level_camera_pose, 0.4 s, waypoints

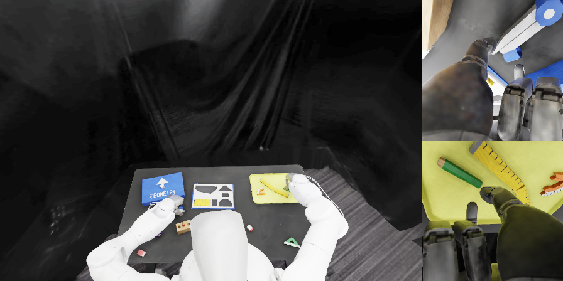R 442 1180 640, -3 100 2, -47 0 -88, 16, tips -42 -84 196, -40 -105 195, -22 -77 99, -3 -78 93, 16 -85 82. L -225 1200 507, 0 100 1, -9 -1 100, 45, tips -53 65 199, -52 119 198, -28 75 100, -8 77 94, 9 86 86. Camera 1231, -2 75 66, 100 3 0
R610795410497600502453500412016t500500500i500500500m500500500r500500500l500500500 L444800377500600501491499600045t500500500i500500500m500500500r500500500l500500500

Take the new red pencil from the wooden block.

R610795410497600502453500412019 L447770365500600500505500600048i500499500
